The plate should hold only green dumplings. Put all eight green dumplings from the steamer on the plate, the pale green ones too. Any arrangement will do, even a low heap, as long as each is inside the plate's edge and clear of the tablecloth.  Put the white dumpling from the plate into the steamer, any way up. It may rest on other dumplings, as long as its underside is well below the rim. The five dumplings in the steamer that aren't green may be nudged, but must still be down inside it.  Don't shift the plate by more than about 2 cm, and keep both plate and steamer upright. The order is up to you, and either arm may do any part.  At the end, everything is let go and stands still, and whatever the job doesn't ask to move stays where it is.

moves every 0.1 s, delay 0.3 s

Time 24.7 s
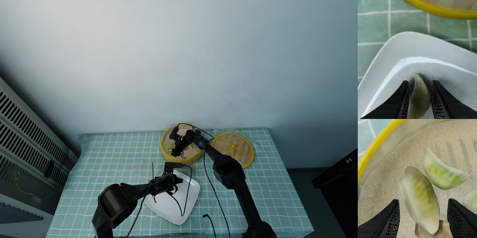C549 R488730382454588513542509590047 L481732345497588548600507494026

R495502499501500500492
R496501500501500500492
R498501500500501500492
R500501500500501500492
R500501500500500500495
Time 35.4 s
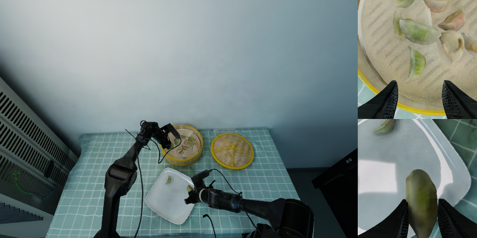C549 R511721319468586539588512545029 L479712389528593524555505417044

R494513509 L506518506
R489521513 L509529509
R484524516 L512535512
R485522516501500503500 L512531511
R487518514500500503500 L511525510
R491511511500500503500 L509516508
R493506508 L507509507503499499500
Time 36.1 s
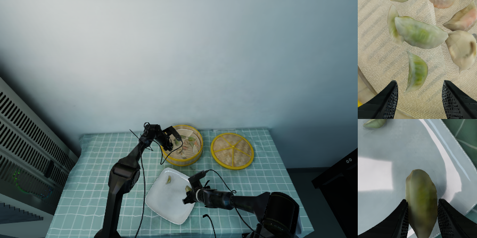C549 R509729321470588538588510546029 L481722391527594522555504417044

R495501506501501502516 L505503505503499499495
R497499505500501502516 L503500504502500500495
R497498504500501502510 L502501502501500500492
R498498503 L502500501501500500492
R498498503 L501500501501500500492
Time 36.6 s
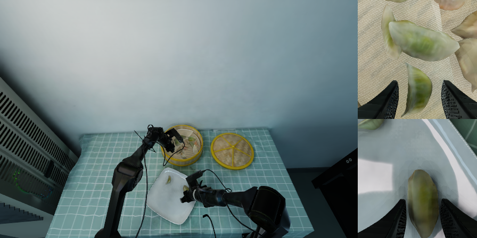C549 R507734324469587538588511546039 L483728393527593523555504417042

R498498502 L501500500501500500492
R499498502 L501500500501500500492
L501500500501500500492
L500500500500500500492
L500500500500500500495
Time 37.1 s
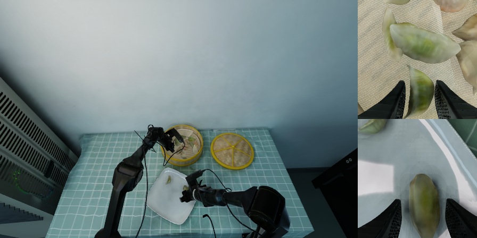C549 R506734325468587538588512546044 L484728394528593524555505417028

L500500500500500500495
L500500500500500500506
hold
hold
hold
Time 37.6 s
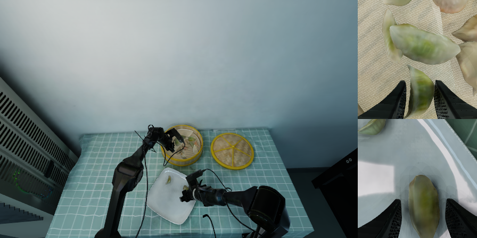C549 R506734325468587538588512545044 L484728394528593524555505417027

R501490498 L498489498
R503480496 L497478497
R507463495501499499500 L493459492
R511452495 L490442489500501500500
R515451511501496495495 L486434478501502500500
R517455527501493493495 L483433467501503500500
R517469546502491491492 L478450451501504501500
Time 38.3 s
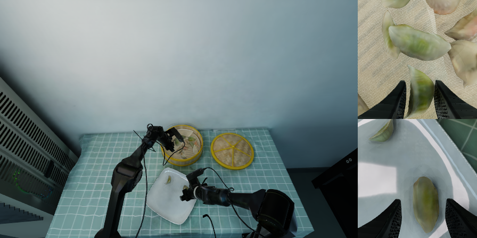C549 R507726324467586539588513546044 L484722392528593523555504416027

R516480554502490491492 L476469439500505501500
R515491560502489490493 L477489431499506501500
R514497561501488489500 L481498431500506500500
R513500562501488489500 L484505432501506499500
R512500563502489489500 L486509433502506498500
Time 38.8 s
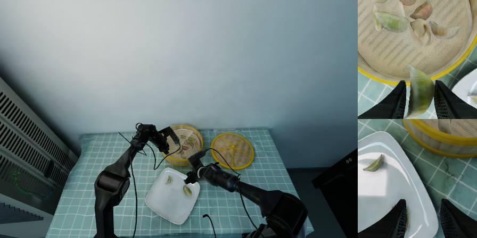C549 R512710341471587540584504554033 L478702373529593522550505413027

R512501563502490490500 L488515434502506498500
R512501563501490491500 L489520435502505499500
R510505557500492493500 L493525444502504499500
R507508550500494495500 L495529453502503499500
R503513535499496497500 L500526471
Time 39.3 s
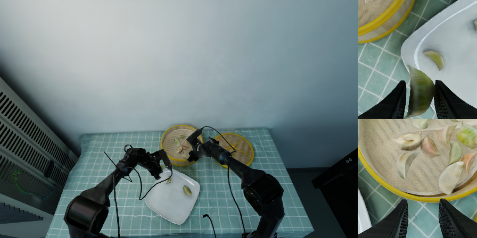C549 R516709369477589540575490566031 L472706343530593519542504409027

R500516523499498498500 L503523485
R499512510 L504512496
R499508503 L502504500
R499503500
hold
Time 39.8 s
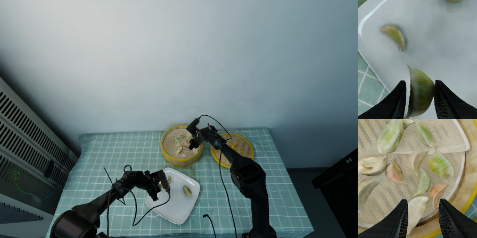C549 R518713387479590539570486570031 L471717327532593519538506408027

hold
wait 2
R498509505497497500500 L502510502
R496516512495494500500 L504518504
R494528515492490499500 L507528506
R493536515490488499500 L509532507
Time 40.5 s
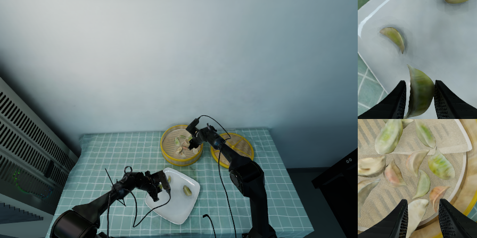C549 R517715388479590538569486571031 L471718327532592520539506408027

R493535511492491499500 L509530506
R493530507495495500500 L508525506
R495519504 L506517504
R496511503 L504512502
R497504502501500501495 L502506501500501500516
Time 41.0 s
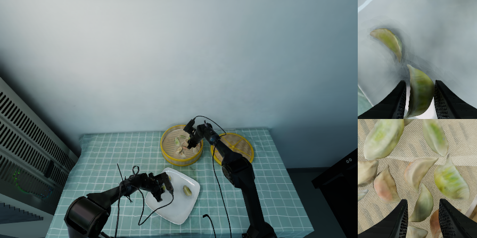C549 R514727393476593526560493579031 L474729330532593519539506408027

R498501502501500501495 L501504500499501500516
R498501501501500500492 L501502499499500500509
R498501500500500500492
R498501500500500500492
R499501501501500500492
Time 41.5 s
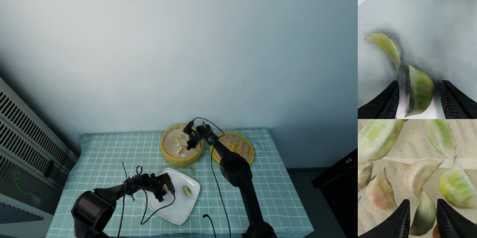C549 R514731394476594525560494580025 L475732330533592520538506408042

R499501500500500500495
R499500500500500500495
R499501500500500500506
hold
hold
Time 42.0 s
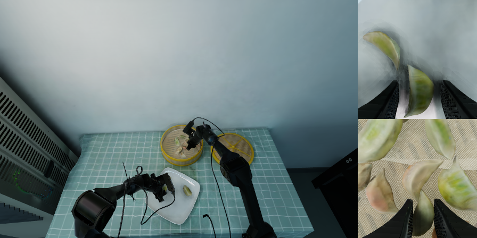C549 R514731394476594525560494580020 L475732330533593519539506408042

hold
R501489498 L499490499
R503477496 L497480499
R508458489 L493463501501498500500
R512441482 L490450503502496499500
R518439465501503500500 L486445517504487499509
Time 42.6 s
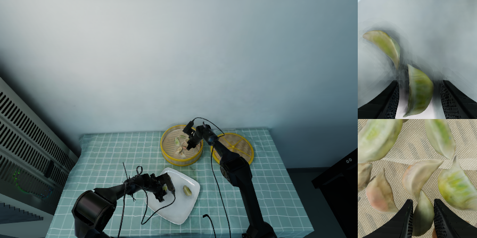C549 R514730394476594525560494580020 L475732330532593519540505408042

R524448448500505500500 L482446530505480498509
R523469433499508500500 L484457546505473498505
R517482428501508500500 L488466558506468497500
R508492426502509500500 L495477564507465497500
R500498425502508500500 L500487566506463497500
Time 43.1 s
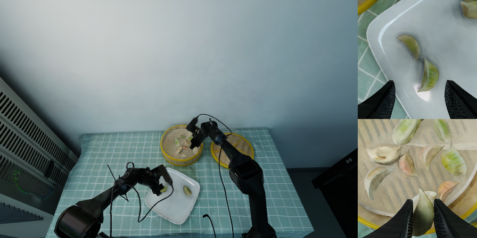C549 R519711382476594525562495578020 L472715335530592525552506415050

R493502426502509500500 L509492567507461497500
R489504427502509500500 L517493567508461497500
R482507428502509500500 L526495563508462497500
R478509430502509500500 L531496559508463497500
R472512434502509500500 L536499552507466497500
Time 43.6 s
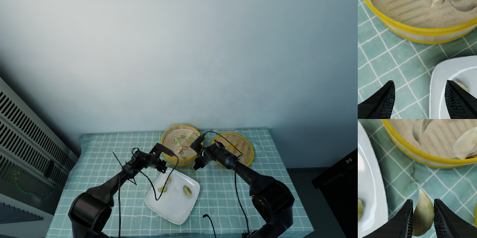C549 R521709350480594528571494571020 L470708360515589543587509452051

R468513437502509501500 L540501547506469498500
R466515447502508501500 L540503537505475498500
R466516456502506501500 L538505530504481499500
R474519472501504500500 L526507521503489500500
R481521485 L516508517502494501500
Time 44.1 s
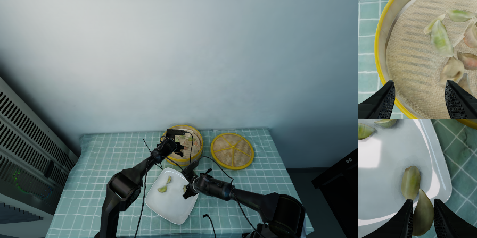C549 R510714321484594532578492563020 L485710383494585553600508498051

R490513496 L505503511
R495505500 L500498507
R498500502 L498494504
R499499502 L498492504
R499499502 L498492503
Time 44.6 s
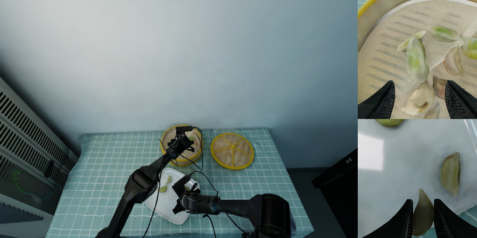C549 R501721311486593533580492559020 L495715390487584553599508512051

R500499502 L498493503
L499494503
L499495502
L500496501
L499498500
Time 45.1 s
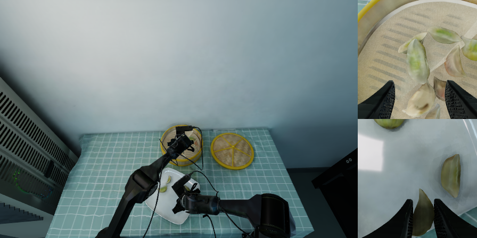C549 R501721311485593534580491559020 L495715390486583553599509512051

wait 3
R496507502 L498506506
R493515504 L496514512
R491525507 L495525518
R491530510 L494535524
R493528510 L494535523
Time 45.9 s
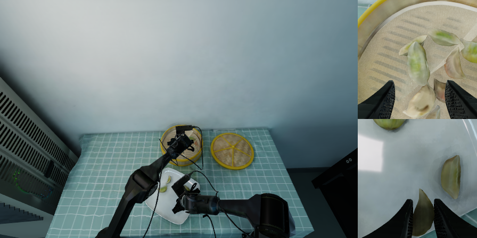C549 R500722311485593534580491559020 L495714391486583554599509512051

R497524510 L495531520
R500517508 L498521514
R502513506 L500514510
R503508504500501499516 L501509507500502499495
R505505503500501499516 L501506505500501499495
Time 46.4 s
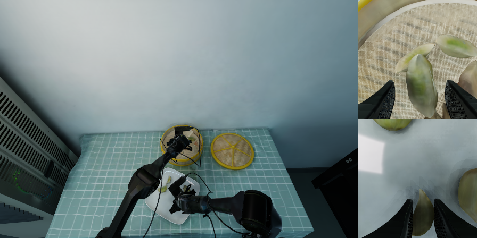C549 R496732314484593534580491560020 L492725398485583554599509513051

R505504502500501499510 L500506503500501499492
R505503502 L500506502500501499492
R506503502 L500506502499501499492
R506504501 L499507501499501500492
R505503501 L499506501499500500492
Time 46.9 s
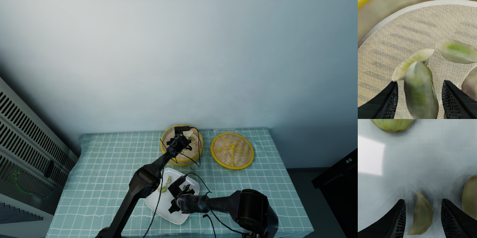C549 R495734315484592534579492560036 L492726399486583555599509512042

R504503500 L500505501499500500492
R502501500 L501504500499500500492
L500503500500500500492
L500503499500500500492
L500503499499500500495
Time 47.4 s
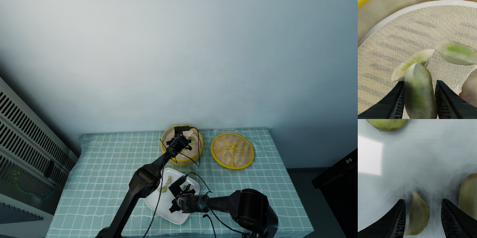C549 R496734315485593534580491559036 L492727400487583555599508512029

L499503499499500500495
L499503499500500500506
L500502499
L500502499
L500502499
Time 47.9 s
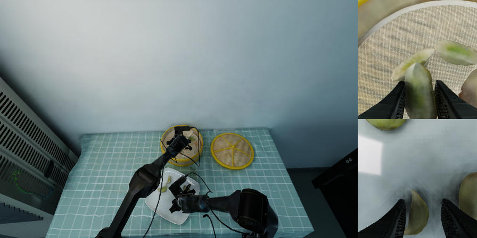C549 R497734315485593534580491559036 L492727400487583555599508512029

L500502499
L500502499
L500502499
L500502499
R502488498 L500493497
R503477496 L500484494
R508457497500499500500 L498470487499503501500
R512442499501497500500 L495455481499506501500
R524443517502492501519 L485448472501514500500
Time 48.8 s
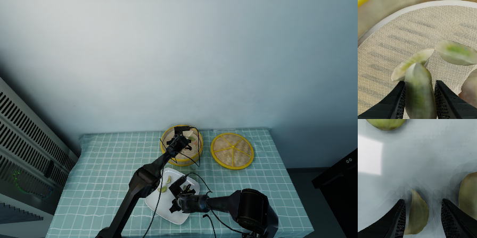C549 R497733315485593534580491559036 L492727400487583555599508512029

R537451535502489501519 L477446466502520499500
R543467553503485500510 L472457460503527498500
R542478560504482499500 L471467458503531497500
R535486565505480500500 L476477453504536497500
R528486570506478502500 L481482449504538497500
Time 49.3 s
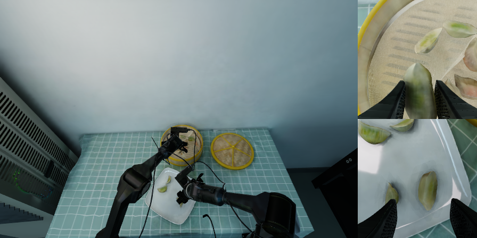C549 R507715322483592534576490564054 L486716389494585553599510496029

R522488575507477502500 L488486446504539498500
R519490576507477502500 L493488444504540498500
R514491578506478501500 L500492443505539497500
R511492578506479501500 L505495442505538497500
R505494578505480501500 L512499443504535497500
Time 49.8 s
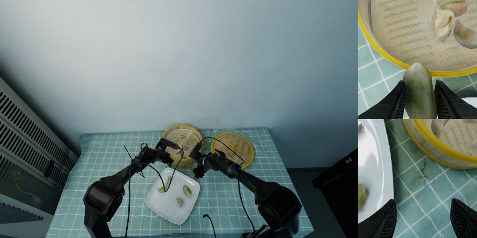C549 R522711350476592532556487582054 L476712366522586546585506448029

R501495577504482501500 L517502444504532497500
R494498570503485500500 L522506450502526498500
R490501561502489500500 L526509457502521498500
R487505543502493501500 L526508471502513498500
R487508529501496501500 L522507485502507498500
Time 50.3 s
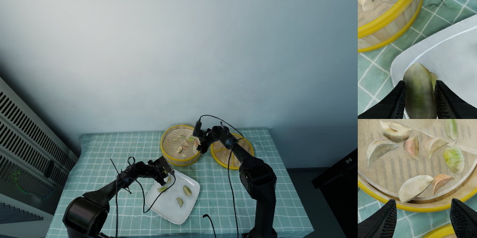C549 R525711384467590529534482593054 L478715343544584532552505415029

R491504515 L515502495502503498500
R493499506 L509500498
R495494501 L506497498
R495492501 L505497498
R495492501 L505497498
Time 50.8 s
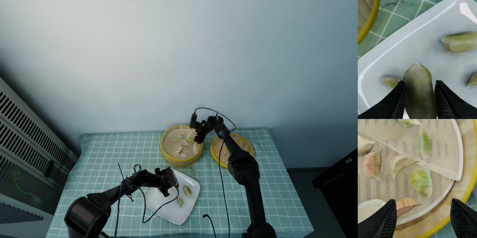C549 R522716400465590527527482595054 L485720334548583526540506408029

R495493501 L505497498
R496495500 L505497498
R497497500 L503497499
R498497499 L502497500
R498497500 L502497501
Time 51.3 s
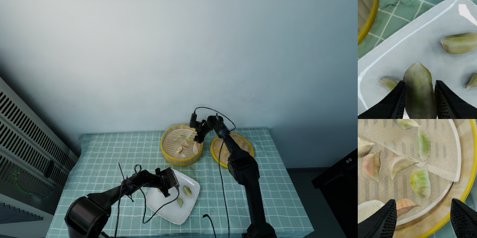C549 R521716400465589528526481595054 L486720334549583526539506408029

R499498500 L501497501
L501498501
L501498501
L501498501
L501498501
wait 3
R496508503 L505506502
R493517506 L510513505
R488529510 L516523509
R485538513 L517530511
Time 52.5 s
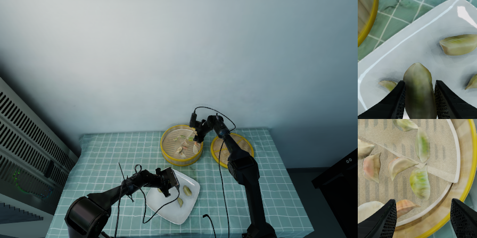C549 R521715400464589528526481595054 L487720334549583526539506408029

R487537512 L515528511
R489531511 L511524510
R493520509 L507518507
R495513508 L505514505
R498508506501501500495 L502509503500499501516
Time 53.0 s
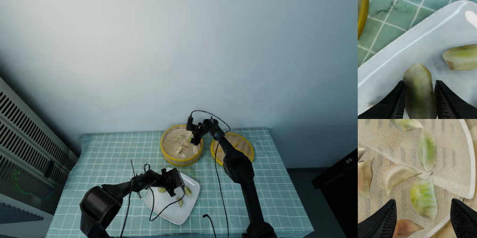C549 R516726402464590526525482595054 L493728337550583526538506408029

R499505505501501500495 L500506501500499501516
R500504503500501500492 L498505500500499501509
R500504503500501500492 L498505500
R500504502500501500492 L497505500
R501505501500501500492 L497505499
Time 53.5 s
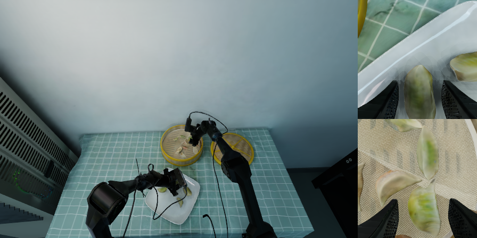C549 R515729404464589527525482595049 L495731339550582527539506408043

R501504501500501500492 L497505499
R500504501500501500492 L498504499
R501504500500500500492 L498503499
R501503500500500500492 L499502499
R500502500500500500492
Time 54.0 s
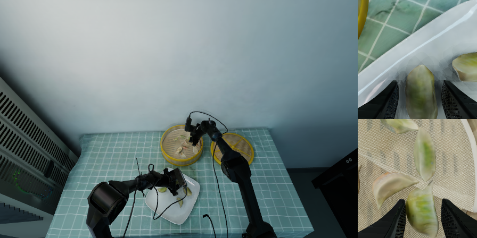C549 R514730405464589528526481595034 L495731339550582527539507408043

R500501500500500500492
R500501500500500500495
R500501500500500500495
R500501500500500500506
hold
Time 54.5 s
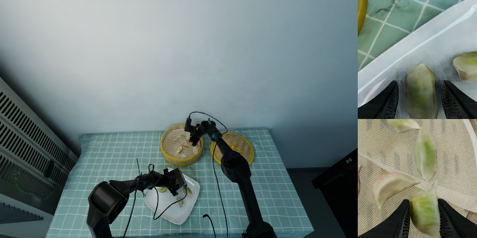C549 R514730405464589528526481595027 L495732339550583527539507408043

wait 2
R503488497 L497491498
R505476495 L495481497
R509458481 L489465497
R513442469500498500500 L486452498500499499500
R512445448501497500500 L478446507500497500495
R510455433501495500500 L473445519500495500495
